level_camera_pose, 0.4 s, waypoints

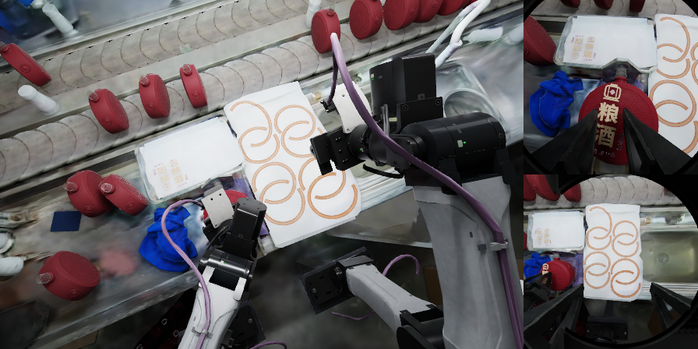R 146 439 204, -20 88 42, 91 1 42, 90. L -100 615 90, -34 76 55, 87 2 50, 33. Camera 764, 0 96 29, 100 0 0
R536610301480588542591501542090 L475654272466576555587502550033

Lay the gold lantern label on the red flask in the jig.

L476652270464574557581496558031
